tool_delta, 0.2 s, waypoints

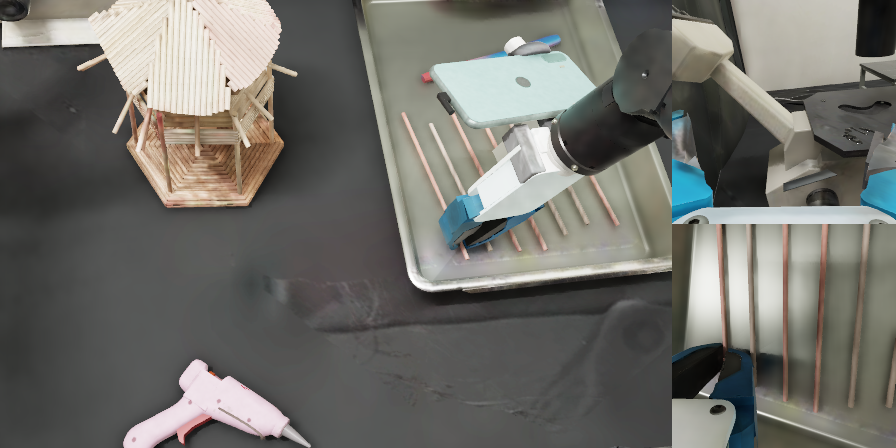R 205 686 310, -21 97 7, 93 17 33, 4. L -309 483 483, -13 3 99, 99 9 13, 116. Camera 697, 10 90 42, 99 -11 0

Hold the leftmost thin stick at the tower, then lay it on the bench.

R496497495500498500497 L500500500500499497460
